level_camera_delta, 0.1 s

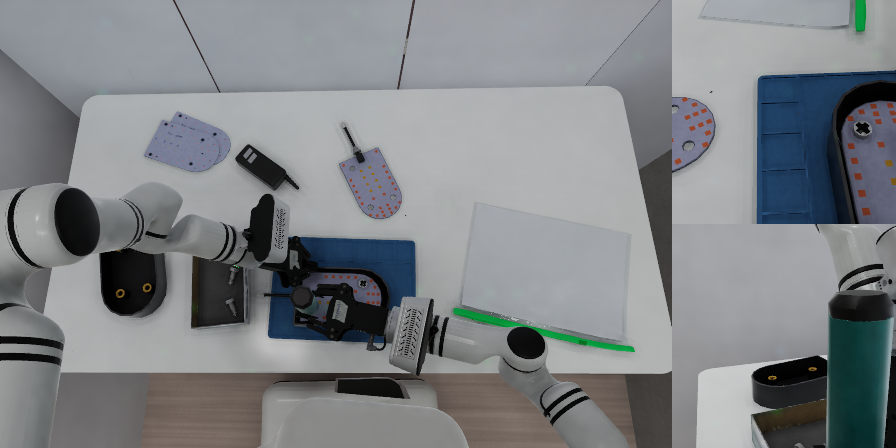R -68 725 78, -93 27 24, 25 -1 97, 32. L -72 802 155, 58 82 -2, -3 0 -100, 3. Camera 852, -3 96 29, 100 3 0

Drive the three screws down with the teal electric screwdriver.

R502505500500500499468 L500500500500500500497
